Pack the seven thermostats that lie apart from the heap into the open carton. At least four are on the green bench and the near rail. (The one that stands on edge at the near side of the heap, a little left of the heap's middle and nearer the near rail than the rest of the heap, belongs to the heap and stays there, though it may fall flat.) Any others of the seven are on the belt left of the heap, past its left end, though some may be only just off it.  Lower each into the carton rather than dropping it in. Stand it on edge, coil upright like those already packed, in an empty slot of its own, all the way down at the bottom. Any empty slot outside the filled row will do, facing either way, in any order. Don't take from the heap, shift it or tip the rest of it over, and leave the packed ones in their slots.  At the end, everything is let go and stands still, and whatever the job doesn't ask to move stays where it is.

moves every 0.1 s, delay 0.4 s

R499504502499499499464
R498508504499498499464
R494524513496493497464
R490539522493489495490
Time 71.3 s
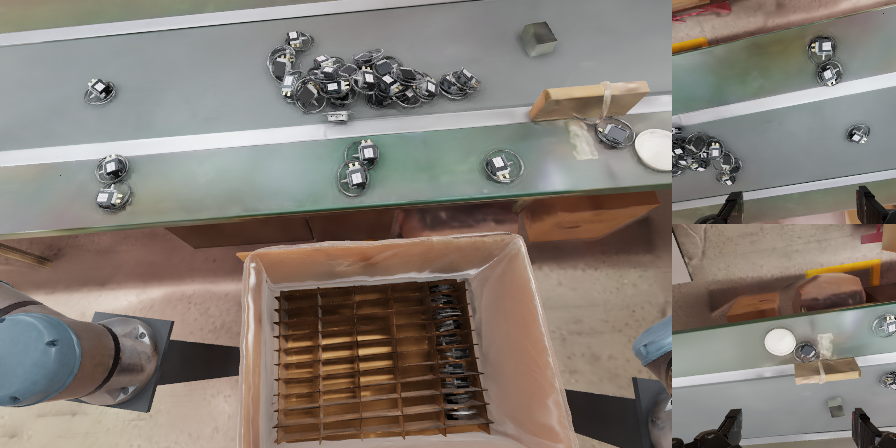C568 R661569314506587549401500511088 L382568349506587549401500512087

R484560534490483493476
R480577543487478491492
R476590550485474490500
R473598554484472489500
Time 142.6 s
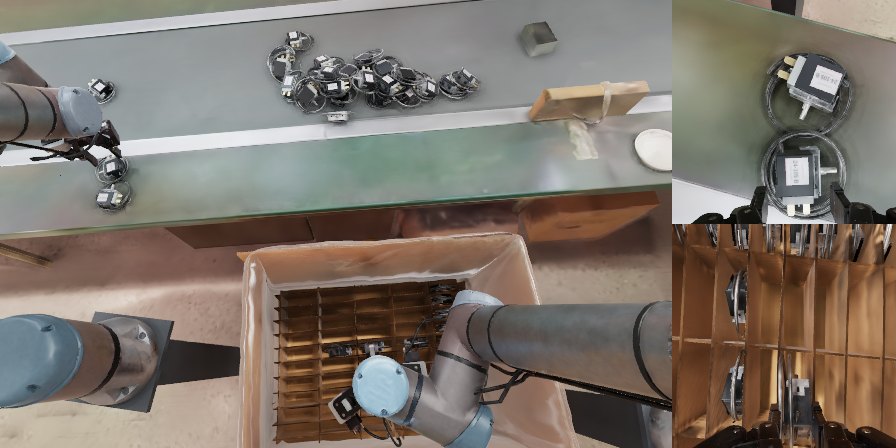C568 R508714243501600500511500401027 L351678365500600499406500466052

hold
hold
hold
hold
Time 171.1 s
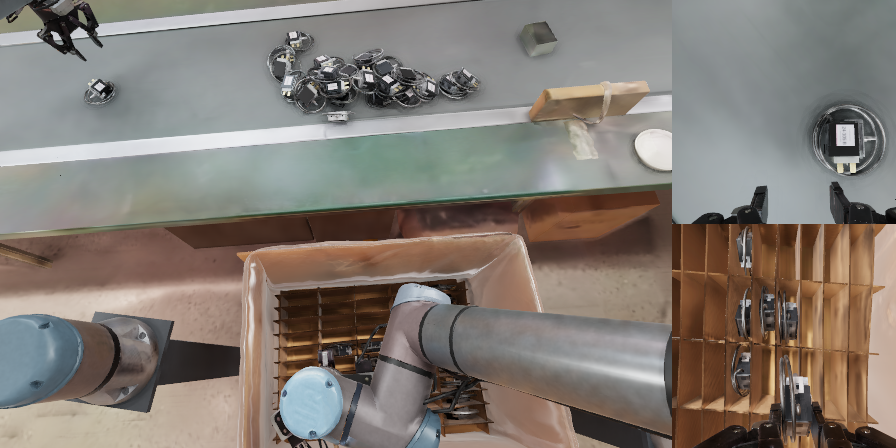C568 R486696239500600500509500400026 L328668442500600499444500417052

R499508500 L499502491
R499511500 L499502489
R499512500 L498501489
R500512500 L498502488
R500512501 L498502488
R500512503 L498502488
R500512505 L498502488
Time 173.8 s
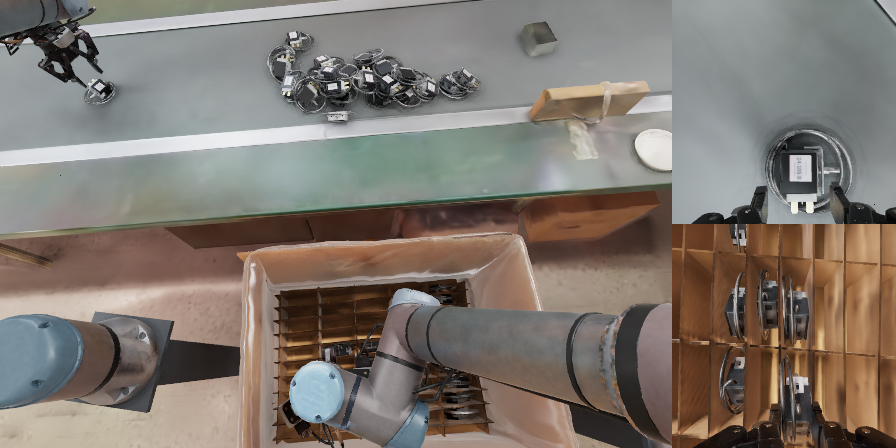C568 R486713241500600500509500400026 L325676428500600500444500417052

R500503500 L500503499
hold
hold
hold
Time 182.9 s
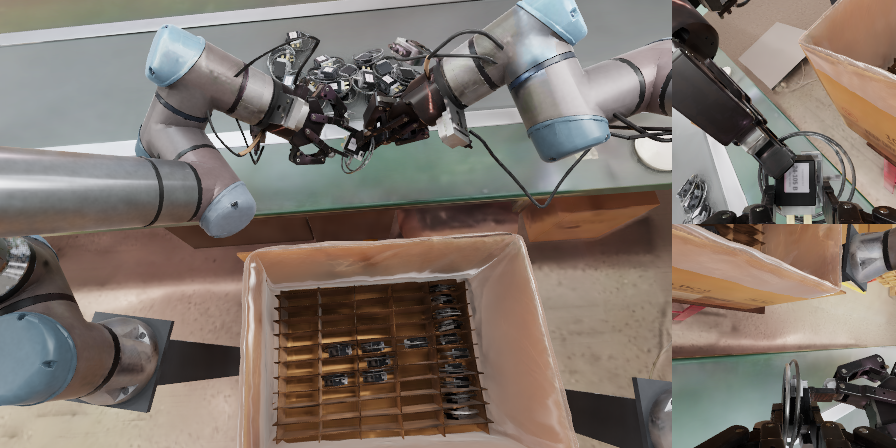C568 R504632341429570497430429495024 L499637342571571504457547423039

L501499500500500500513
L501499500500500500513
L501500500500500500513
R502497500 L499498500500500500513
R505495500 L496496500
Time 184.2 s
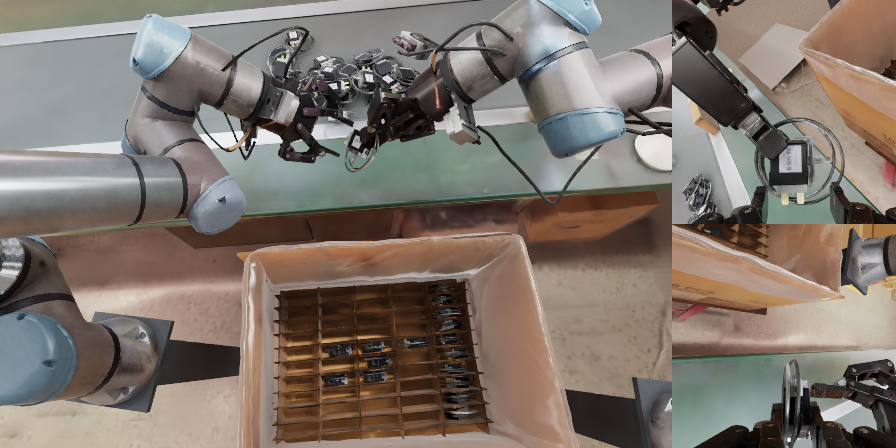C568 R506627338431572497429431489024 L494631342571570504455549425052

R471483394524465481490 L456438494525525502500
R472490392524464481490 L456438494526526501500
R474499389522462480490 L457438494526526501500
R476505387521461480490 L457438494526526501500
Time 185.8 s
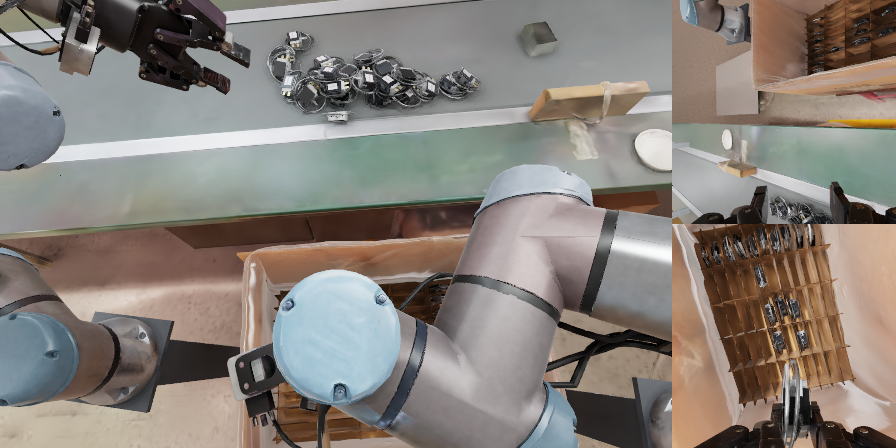C568 R486639252490599499489498401024 L464589338571571503430571495052

R503604497500495497490
R504596498
R504579498
R503566499
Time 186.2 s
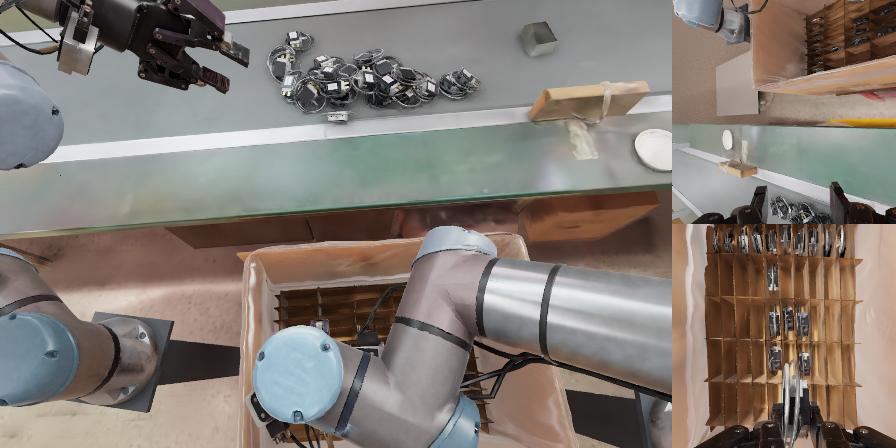C568 R486666248499600500507500400024 L463589339571571503430571496052

R503547499
R503534499
R502521499
R502513499
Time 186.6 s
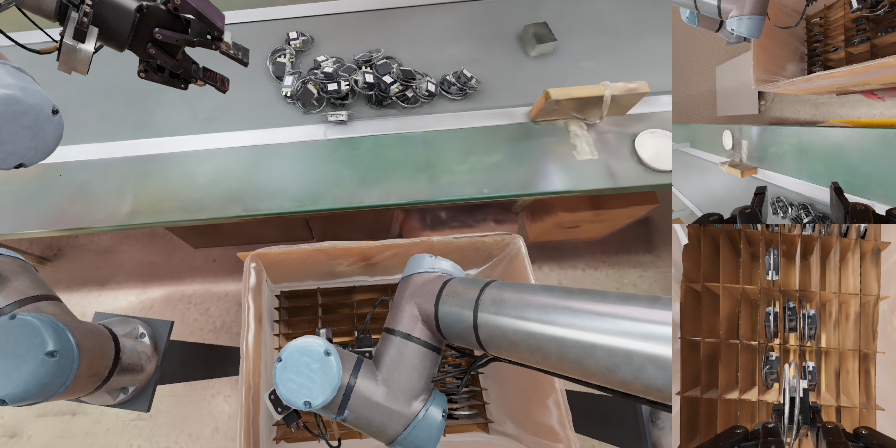C568 R486688248500600500509500400024 L463589339571571503430571496052

R502507499
R502504499
R502503500
R502502500
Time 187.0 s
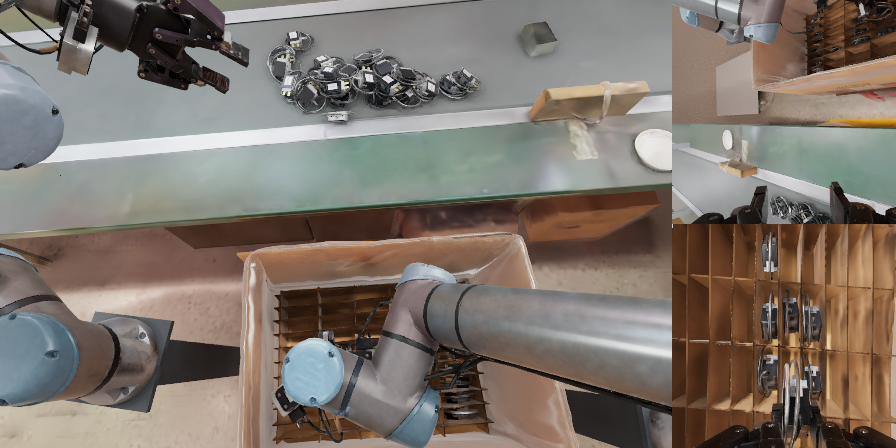C568 R486695248500600500509500400024 L463589339571571503430571496052

R502501500
hold
hold
hold
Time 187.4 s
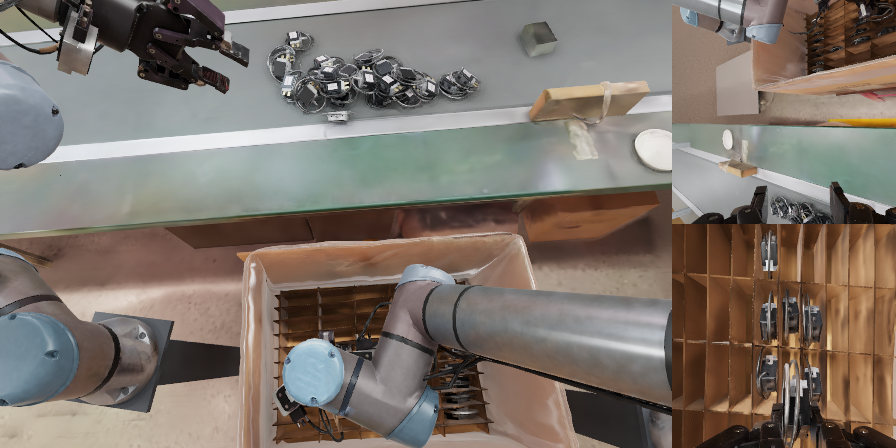C568 R486696248500600500509500400024 L463589339571571503430571496052

hold
hold
R499503501
R499507501
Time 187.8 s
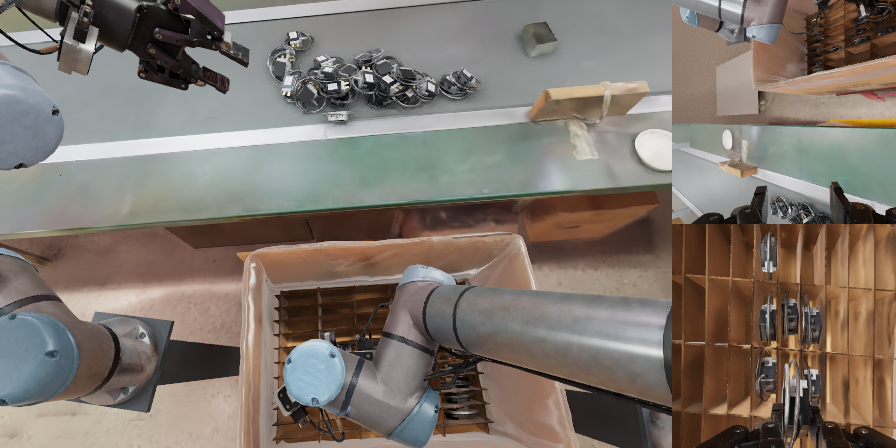C568 R487696248500600500509500400024 L463589339571571503430571496052

R499507500
R499511500
R499513500
R500511500
R500512500
R500513500
R500511500
R500510501
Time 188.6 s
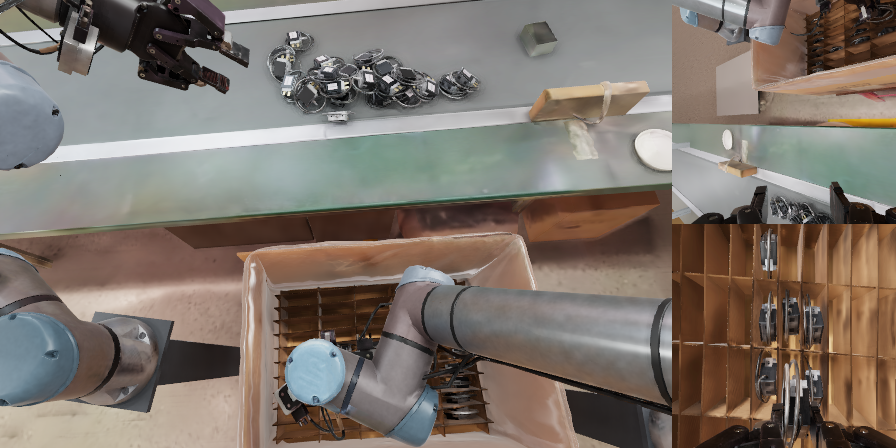C568 R487698248500600500509500400024 L463589339571571503430571496052

R500509502
R500509502
R499508502
R499509501
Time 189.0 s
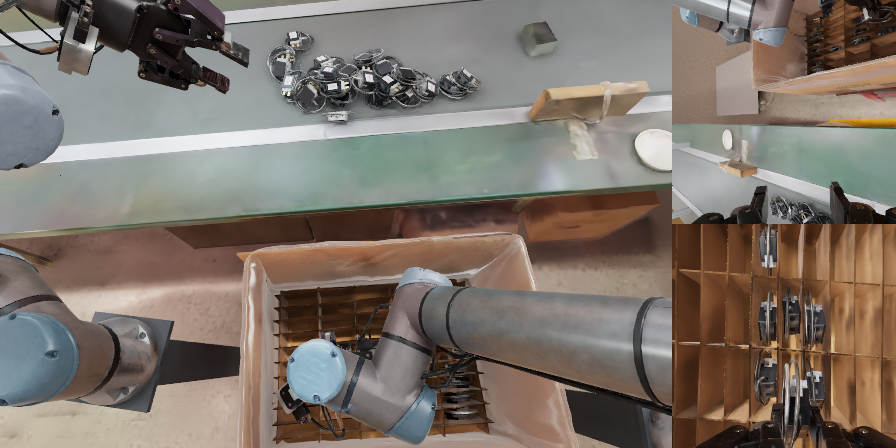C568 R487701248500600500509500400024 L463589339571571503430571496052

R499510501
R499512501
R499514501
R499515500
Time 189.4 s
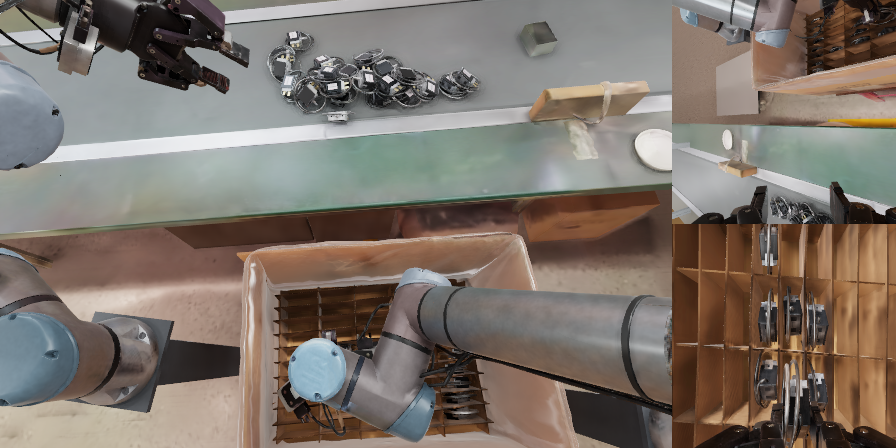C568 R487703248500600500509500400024 L463589339571571503430571496052

R499516500
R499516500
R499516500
R499516500
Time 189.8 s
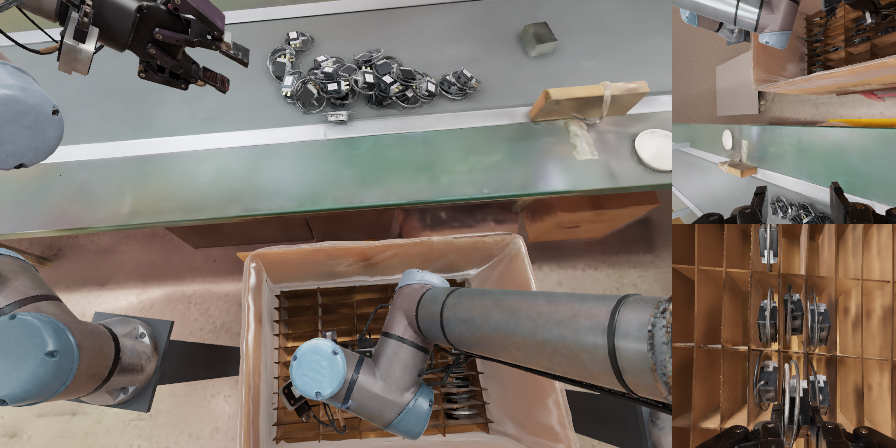C568 R487706249500600500509500400024 L463589339571571503430571496052

R499517500
R499517500
R499517500
R499517500
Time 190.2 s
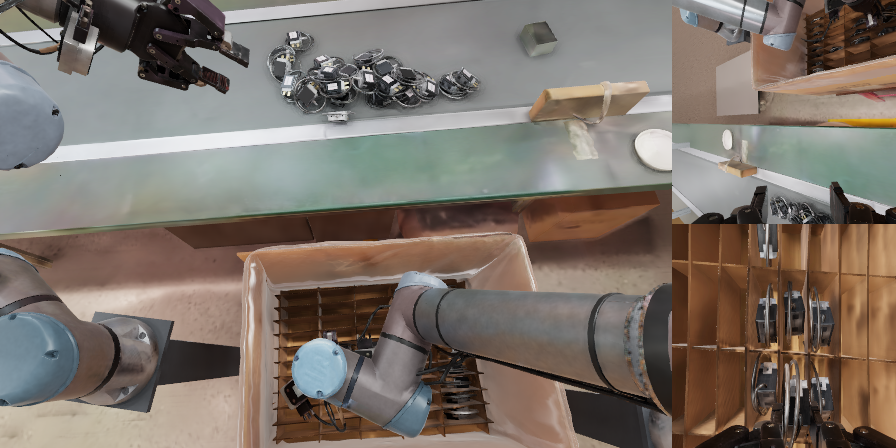C568 R487709249500600500509500400024 L463589339571571503430571496052

R499517500
R499513500
R499509500
R498505500
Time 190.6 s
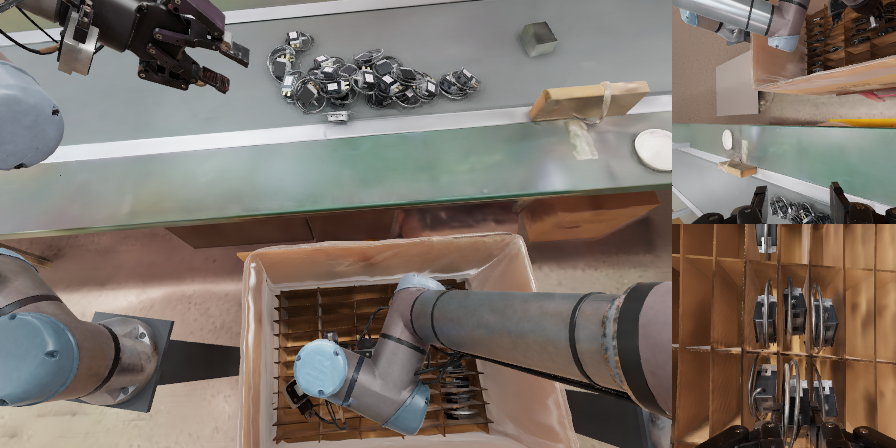C568 R487714249500600500509500400024 L463589339571571503430571496052

R498503500
hold
hold
hold
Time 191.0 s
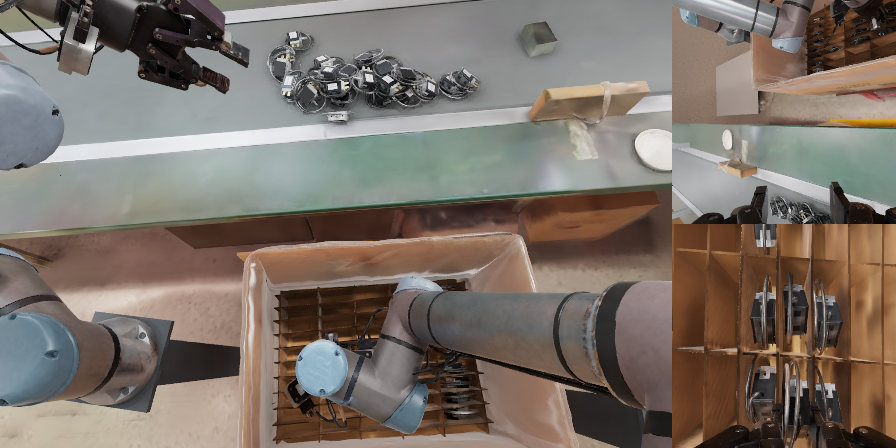C568 R487717249500600500509500400024 L463589339571571503430571496052

hold
R500499500500500500514
R501499500500500500512
R501499500500500500512
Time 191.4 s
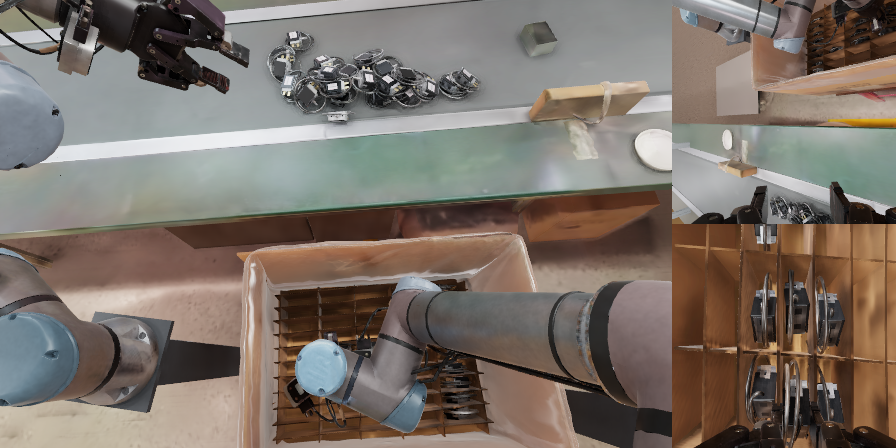C568 R486717249500600500509500400024 L463589339571571503430571496052

R501499500500500500512
R501495500500500500511
R501492500
R500478500
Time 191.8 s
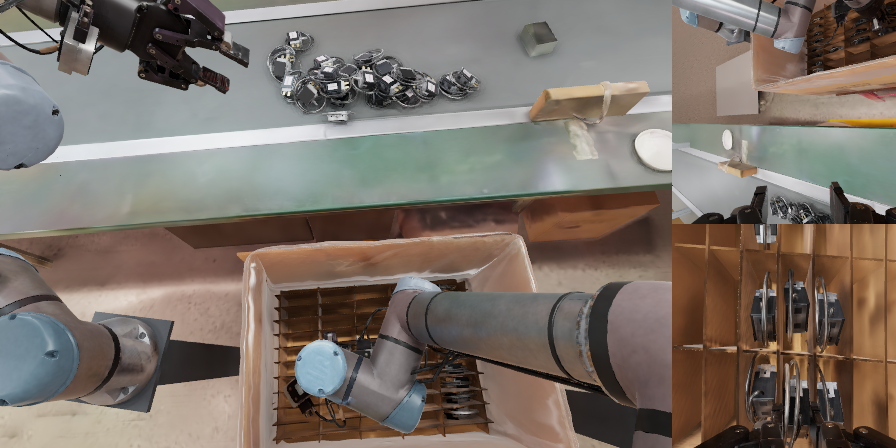C568 R486717249500600500509500400025 L463589339571571503430571496052

R500466500
R500447500
R500433500
R501421500
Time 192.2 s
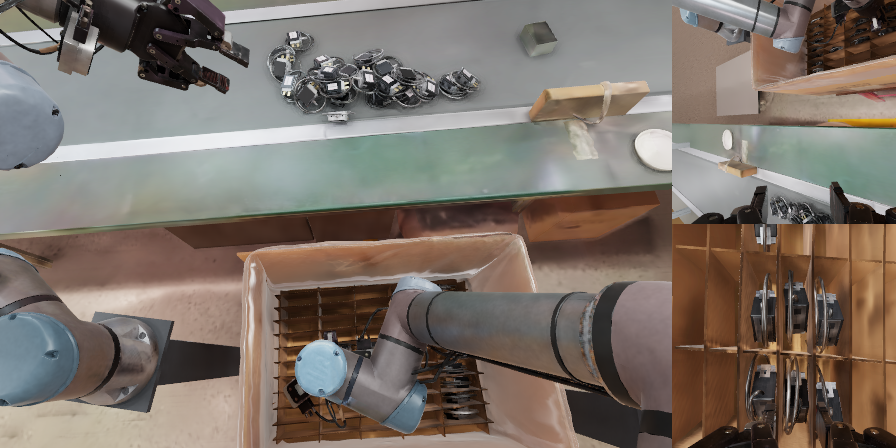C568 R486716249500600500509500400035 L463589339571571503430571496052

R501414500
R501411500
R501409500
R500407500
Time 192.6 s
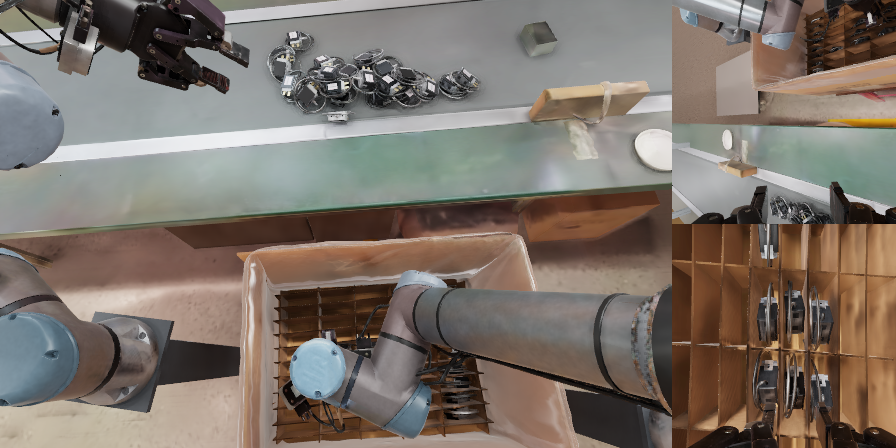C568 R486703249500600500509500400036 L463589339571571503430571496052

R500406500
R500407500
R500407500
R500416500
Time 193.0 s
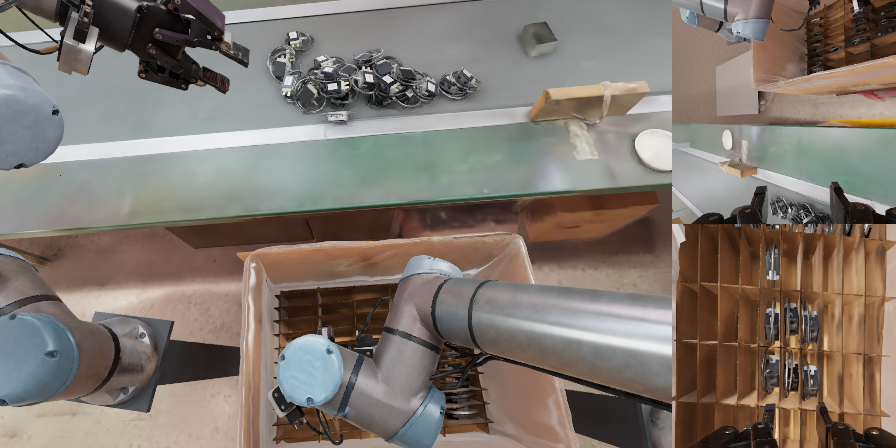C568 R487684249500600500509500400036 L463589339571571503430571496052

R500424500
R500442500
R500457501
R499473501
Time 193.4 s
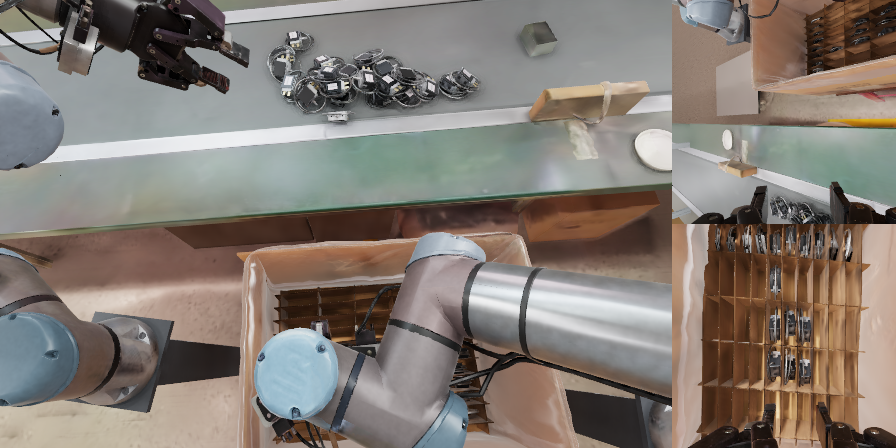C568 R487659249500600500509500400036 L463589339571571503430571496052

R499484501
R499491501
R499495501
R499497501
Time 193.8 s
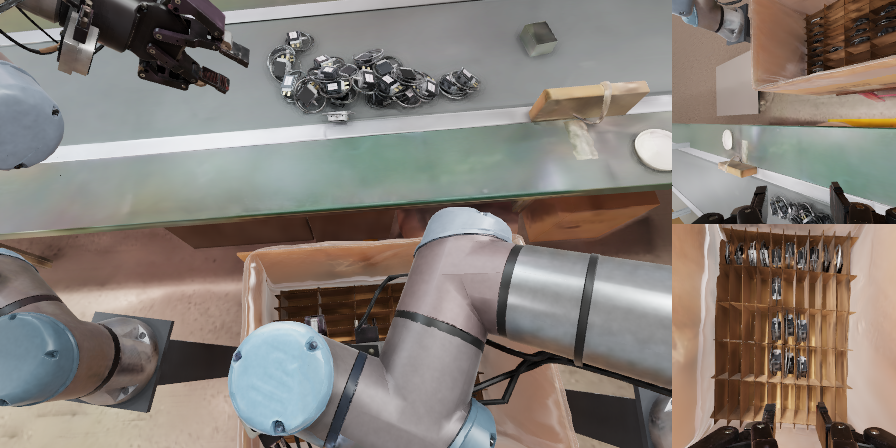C568 R487646249500600500509500400036 L463589339571571503430571496052

hold
hold
hold
hold
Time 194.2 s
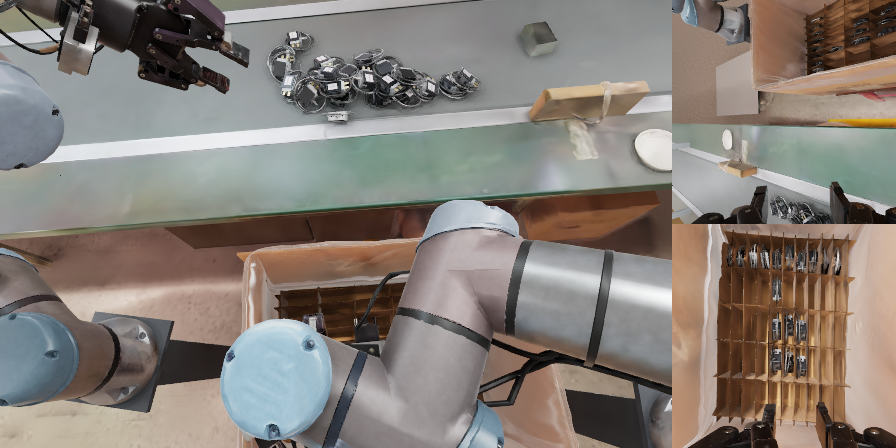C568 R487644249500600500509500400036 L463589339571571503430571496052

hold
hold
hold
hold
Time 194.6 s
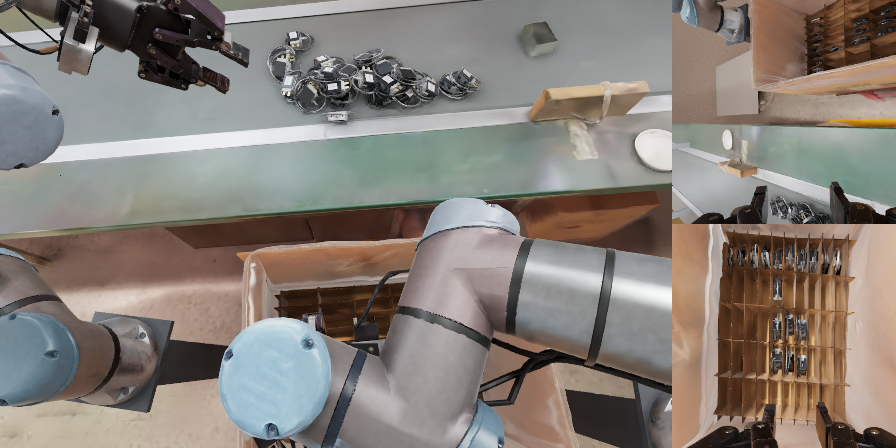C568 R486644249500600500509500400036 L463589339571571503430571496052

hold
hold
hold
hold
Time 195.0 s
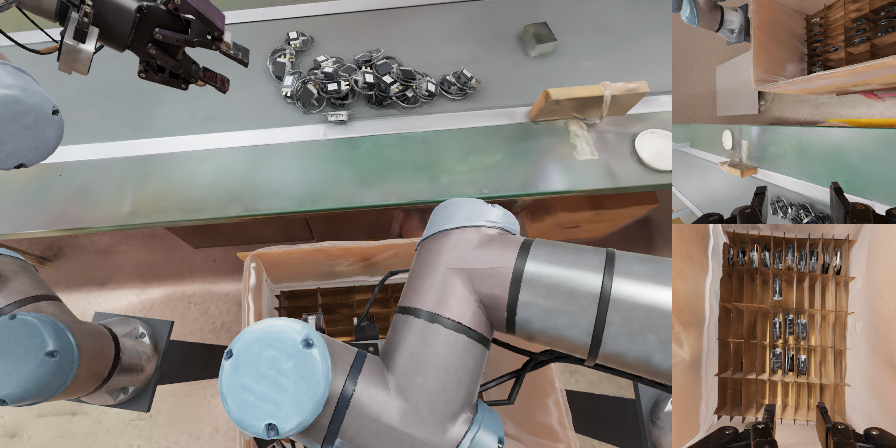C568 R486644249500600500509500400036 L463589339571571503430571496052

hold
hold
hold
hold
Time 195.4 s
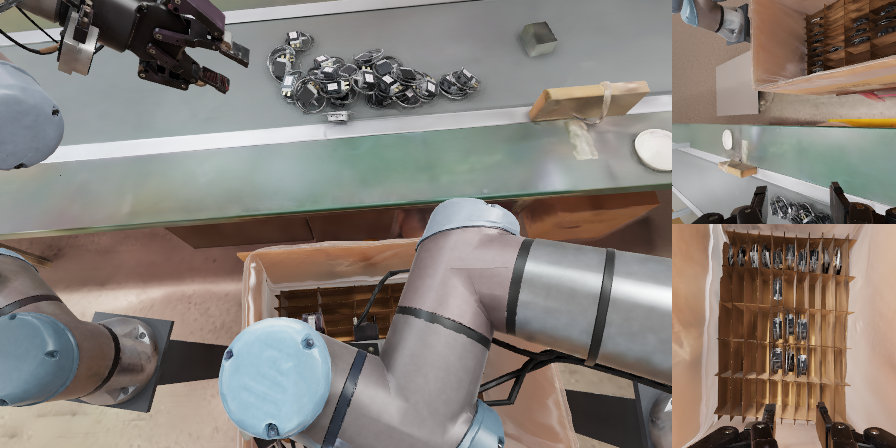C568 R486644249500600500509500400036 L463589339571571503430571496052

done
